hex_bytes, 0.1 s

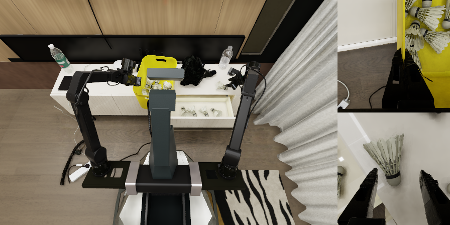R 407 882 714, -48 76 43, 57 -11 82, 53. L -200 770 633, 14 82 56, 99 -5 -16, 3. Camera 950, 0 88 48, 100 0 0

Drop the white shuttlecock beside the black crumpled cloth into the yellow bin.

7C27F7836800800800783800800800800800800FFF
